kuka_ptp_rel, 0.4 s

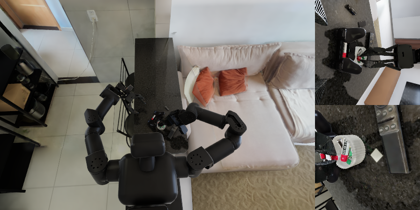R joints -84 -65 87 -127 68 -50 19, 362 -83 53, 20 52 -83, -73 64 22, 9. L joints -75 24 -83 -45 48 -12 -96, 463 32 81, -52 -71 -47, -83 54 10, 95. Camera -116 -37 1217, 48 -3 -88, -6 -100 0

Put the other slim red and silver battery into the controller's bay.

R: PTP_REL {A1 -2.83, A2 0.40, A3 -1.40, A4 0.82, A5 -4.13, A6 -2.42, A7 0.98}
R: GRIP(0.0)
